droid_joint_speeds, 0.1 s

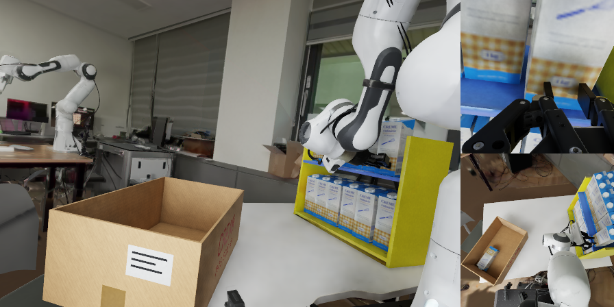R joints -18 17 1 -131 -99 110 -43, 483 -373 327, 4 -98 -20, -99 -8 15, 33. Camera -176 382 359, 96 -29 -7, -28 -95 12

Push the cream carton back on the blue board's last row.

[-0.07, 0.08, -0.07, 0.11, -0.11, 0.08, -0.01, 0.62]
